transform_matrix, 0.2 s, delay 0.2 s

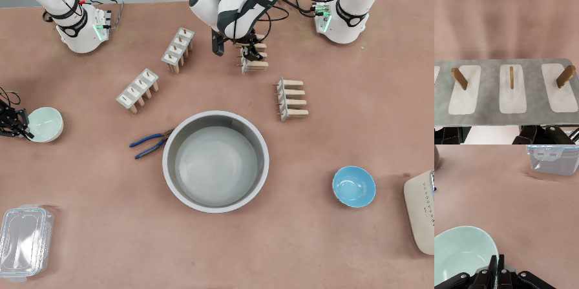R 437 -663 47, 50 56 -66, 59 -78 -21, 7. L 135 176 82, -1 60 -80, -100 -1 1, 61. Camera 830 29 1042, -32 -2 -95, 2 100 -3
right matrix: 0.631 0.590 0.503 0.437 0.280 -0.778 0.562 -0.663 0.723 -0.214 -0.657 0.047; gripper: 0.007
left matrix: 0.004 -1.000 -0.012 0.135 -0.799 -0.010 0.601 0.176 -0.601 0.008 -0.799 0.082; gripper: 0.061

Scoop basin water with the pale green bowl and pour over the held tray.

right matrix: 0.631 0.591 0.503 0.437 0.281 -0.778 0.563 -0.663 0.723 -0.214 -0.656 0.047; gripper: 0.000
left matrix: 0.004 -1.000 -0.016 0.136 -0.800 -0.013 0.600 0.173 -0.600 0.010 -0.800 0.083; gripper: 0.021
